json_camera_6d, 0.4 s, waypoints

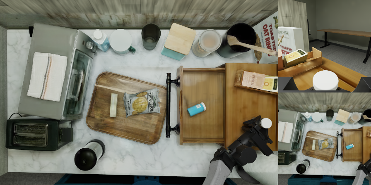R 530 124 868, 76 -65 1, 65 76 -4, 39. Camera 1059, -1 -4 -100
{"arm": {"position": [0.530, 0.124, 0.868], "rotation": [-0.016, -0.037, -0.999, 0.652, 0.757, -0.038], "gripper": 0.039}}

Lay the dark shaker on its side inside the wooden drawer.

{"arm": {"position": [0.527, 0.125, 0.841], "rotation": [-0.039, -0.018, -0.999, 0.652, 0.757, -0.039], "gripper": 0.029}}
